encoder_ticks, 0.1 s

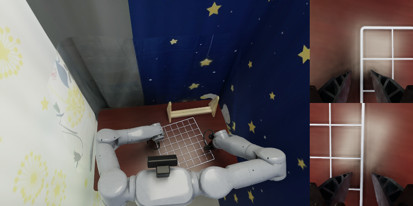R joints 8 -9 -54 -104 93 38 -11, 288 -376 16, 11 3 -99, 26 -97 0, 29. L joints 23 -70 14 -89 -146 -5 69, 389 12 15, 22 5 -97, 26 -97 1, 29. Camera -111 34 1286, 54 -3 -84, -7 -100 -1
2140,1945,1437,859,3112,2476,1921,29,2307,1251,2209,1037,391,1987,2836,29

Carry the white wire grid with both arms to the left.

2136,1940,1436,862,3116,2470,1920,28,2309,1249,2211,1040,392,1988,2834,28
